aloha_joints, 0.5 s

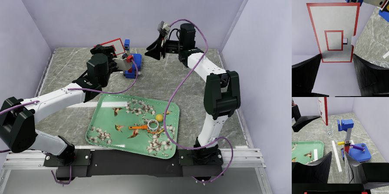R joints 11 105 81 10 -64 -13, 438 -62 272, 24 97 -11, 97 -24 0, 30. L joints -39 80 53 18 -33 70, 401 142 291, 99 -9 -13, -15 -25 -96, 76. Camera -197 -38 878, 53 -2 -85, -1 -100 1
[-0.686, 1.397, 0.932, 0.312, -0.570, 1.216, 0.87, 0.188, 1.827, 1.417, 0.167, -1.110, -0.224, 0.35]

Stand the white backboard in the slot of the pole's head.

[-0.651, 1.615, 1.149, 0.495, -0.308, 1.560, 0.72, 0.188, 1.827, 1.417, 0.167, -1.110, -0.224, 0.36]
